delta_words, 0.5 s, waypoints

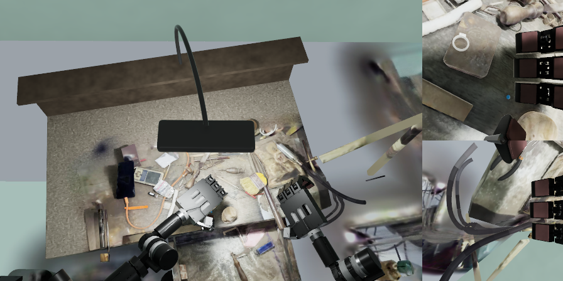R 319 1372 384, -52 80 30, 37 -11 92, 63, tips -26 91 162, -21 154 180, -26 178 157, -24 197 129. L -7 1405 381, 79 57 -23, -3 -35 -94, 33, tips -22 -99 156, -33 -131 149, -38 -152 126, -38 -169 98. Camera 1452, 0 90 43, 100 1 0

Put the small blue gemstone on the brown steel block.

R right 0 close 1t501500500i500500500m500500500r500500500 L right 13 down 13 away 26 tipaway 7 tipright 3 close 10t501500500i498510492m499510493r499510493
